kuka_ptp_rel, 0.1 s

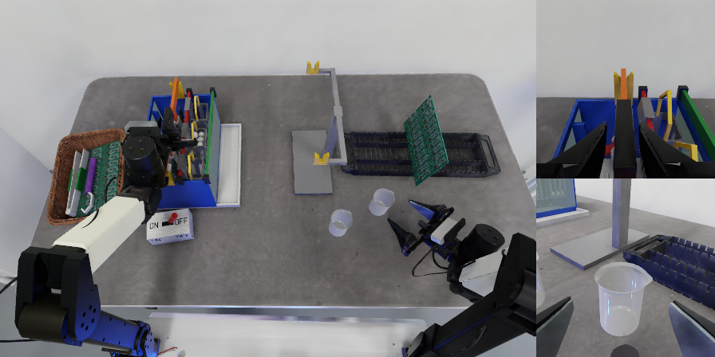R joints -29 105 21 58 -67 -26, 334 -303 76, 74 65 -18, 66 -75 1, 74. L joints -5 91 51 30 -9 -1, 490 286 223, 98 6 -21, 6 -100 0, 23. Camera -7 5 870, 47 4 -88, 4 -100 -2

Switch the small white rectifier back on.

R: GRIP(74.4)
L: PTP_REL {A1 -0.44, A2 -3.89, A3 -0.47, A4 -3.65, A5 -0.64, A6 -0.06}
L: GRIP(35.6)
